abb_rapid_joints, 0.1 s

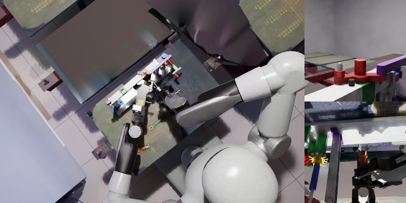R joints 139 22 -123 -113 6 -1 61, 415 -48 202, 49 -1 -87, 5 100 2, 12. L joints -44 38 72 -96 -54 -10 4, 511 -40 133, 66 -75 2, -76 -66 3, 38. Camera 329 67 1302, 6 -5 -100, -63 -77 0
T_ROB_R: MoveAbsJ [138.9,22.4,-122.7,-113.3,6.2,-1.5,61.2], vmax, fine, tool0;
T_ROB_R: g_MoveTo 12.1;
T_ROB_L: MoveAbsJ [-44.1,38.5,71.9,-95.7,-54.5,-10.3,4.4], vmax, fine, tool0;
T_ROB_L: g_MoveTo 38.0;

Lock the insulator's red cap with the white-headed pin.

T_ROB_R: MoveAbsJ [137.4,20.3,-124.0,-111.0,5.4,-1.5,60.4], vmax, fine, tool0;
T_ROB_R: g_MoveTo 0.0;
T_ROB_L: g_MoveTo 27.0;
